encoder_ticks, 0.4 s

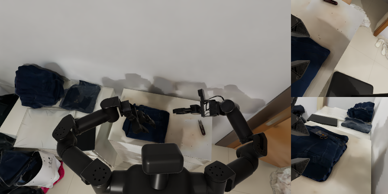R joints -56 -57 50 -83 -117 69 7, 462 -141 139, 11 83 -54, 24 -55 -80, 45. L joints -78 56 -83 -116 8 -15 -64, 332 27 155, -16 -56 -82, -39 79 -46, 47. Camera -47 45 1243, 49 2 -87, 3 -100 0
1412,1397,2621,1106,715,2829,2126,45,1163,2684,1101,725,2143,1880,1323,47

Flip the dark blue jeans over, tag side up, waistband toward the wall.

1456,1360,2599,1036,852,2780,2283,46,1254,2872,1124,858,2298,1709,1407,47
